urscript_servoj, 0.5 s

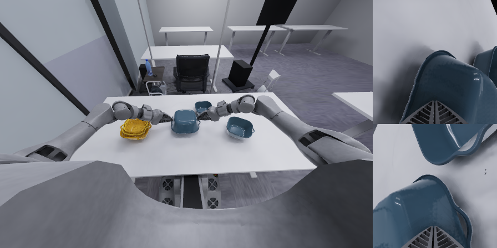R joints -45 -43 -34 -82 133 -47 -35, 417 -63 96, 32 66 -68, -28 -61 -74, 0. L joints 58 52 23 -90 -136 42 33, 404 140 97, 41 -62 -67, 36 -57 74, 0. Base. Head 0 51. Camera -113 25 672, 63 0 -77, 0 -100 -1
servoj([-0.7915, -0.7586, -0.5870, -1.4375, 2.3207, -0.8123, -0.6064]) # right
rq_move(255) # right
servoj([1.0147, 0.9081, 0.4039, -1.5753, -2.3729, 0.7342, 0.5737]) # left
rq_move(255) # left
set_base([0.000, 0.000, 0.0000])
set_head([0.0000, 0.8826])

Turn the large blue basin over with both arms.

servoj([-0.8098, -0.7519, -0.5964, -1.4306, 2.2319, -0.8061, -0.5301]) # right
servoj([1.0372, 0.8901, 0.4120, -1.5474, -2.2835, 0.7333, 0.4762]) # left
set_base([0.000, 0.000, 0.0002])
set_head([0.0000, 0.8807])
